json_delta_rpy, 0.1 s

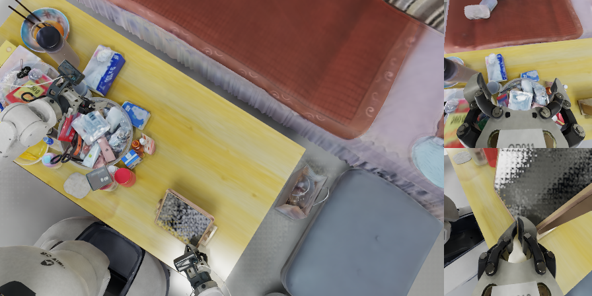R 310 -242 56, 45 76 -47, 86 -51 -1, 0. L 557 246 265, 79 -11 -60, -13 -99 1, 126. Camera 414 -292 1466, 16 9 -98, 54 -84 1

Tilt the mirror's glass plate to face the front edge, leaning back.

{"right": {"position": {"x": -5.5, "y": -8.2, "z": 6.1}, "rotation": {"roll": 0.3, "pitch": -0.5, "yaw": 0.2}, "grip": 0.11}}
